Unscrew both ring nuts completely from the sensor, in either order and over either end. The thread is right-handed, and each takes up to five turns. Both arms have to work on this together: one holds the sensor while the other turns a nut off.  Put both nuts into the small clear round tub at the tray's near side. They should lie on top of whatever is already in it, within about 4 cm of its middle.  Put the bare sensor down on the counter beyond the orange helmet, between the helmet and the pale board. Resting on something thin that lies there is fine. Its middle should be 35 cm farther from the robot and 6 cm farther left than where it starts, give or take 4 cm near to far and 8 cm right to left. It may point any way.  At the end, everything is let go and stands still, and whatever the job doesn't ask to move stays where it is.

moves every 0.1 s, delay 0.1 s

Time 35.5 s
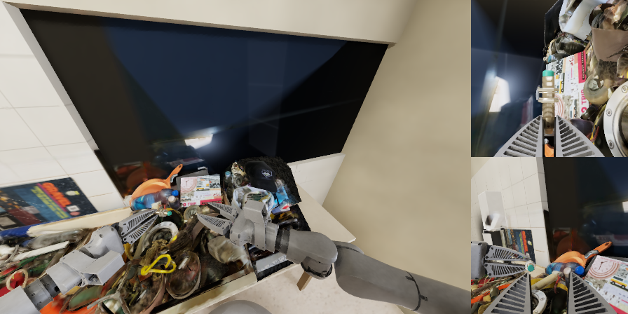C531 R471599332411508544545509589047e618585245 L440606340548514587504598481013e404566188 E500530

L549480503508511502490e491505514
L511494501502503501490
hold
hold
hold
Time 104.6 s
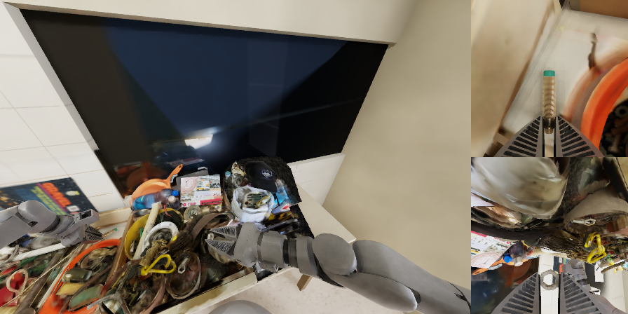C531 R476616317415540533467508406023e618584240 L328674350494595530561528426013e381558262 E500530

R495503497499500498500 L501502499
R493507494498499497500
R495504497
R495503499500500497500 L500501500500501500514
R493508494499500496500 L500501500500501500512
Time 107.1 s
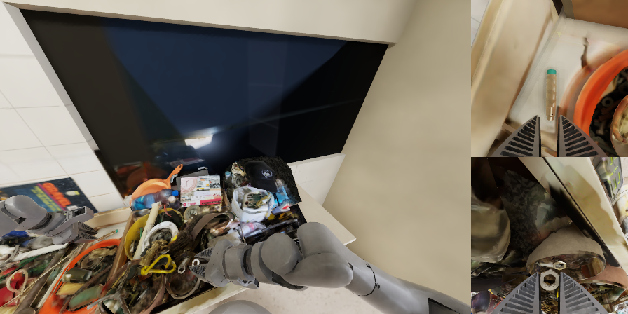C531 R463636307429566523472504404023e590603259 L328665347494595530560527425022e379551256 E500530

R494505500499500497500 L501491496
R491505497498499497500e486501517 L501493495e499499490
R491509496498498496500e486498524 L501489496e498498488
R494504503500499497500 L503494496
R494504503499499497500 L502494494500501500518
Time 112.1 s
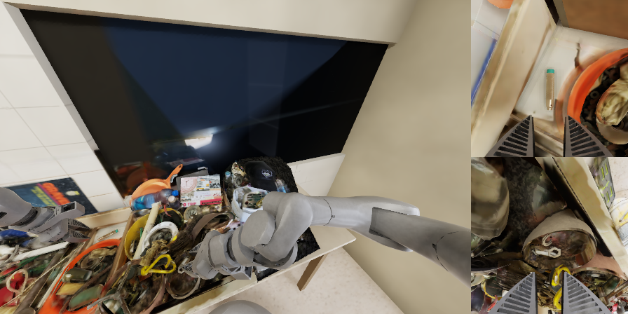C531 R460628306436575519474503403032e588582299 L329654343494595530560527425039e377547248 E500530

hold
hold
hold
hold
hold
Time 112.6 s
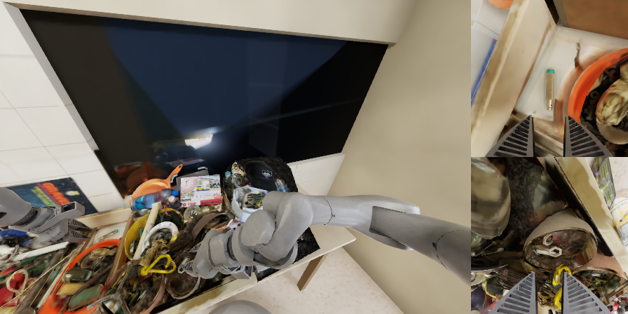C531 R460628306436575519474503403032e588582299 L329654343494595530560527425039e377547248 E500530

hold
hold
hold
hold
hold
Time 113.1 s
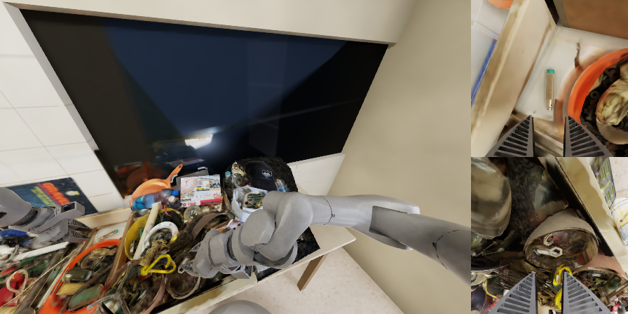C531 R460628306436575519474503403032e588582299 L329654343494595530560527425039e377547248 E500530

hold
hold
hold
hold
hold
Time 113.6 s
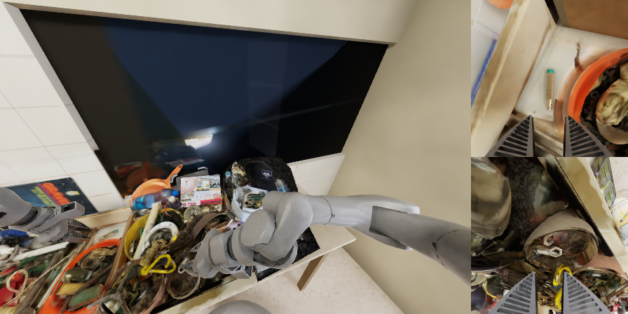C531 R460628306436575519474503403032e588582299 L329654343494595530560527425039e377547248 E500530

done
